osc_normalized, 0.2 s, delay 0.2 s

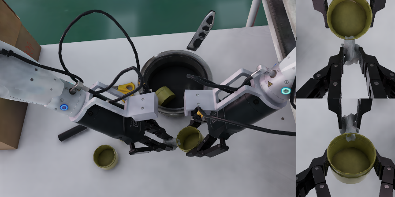R 336 4 95, -14 57 -81, 99 6 -13, 61. L 331 58 96, -7 -64 -76, -99 -6 13, 21. Camera 149 -2 701, 44 17 -88, 8 -99 -15

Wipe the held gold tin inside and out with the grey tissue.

[0.000, 0.002, 0.001, -0.003, -0.002, 0.001, -0.03, -0.002, 0.002, -0.008, 0.005, 0.002, -0.003, 0.77]
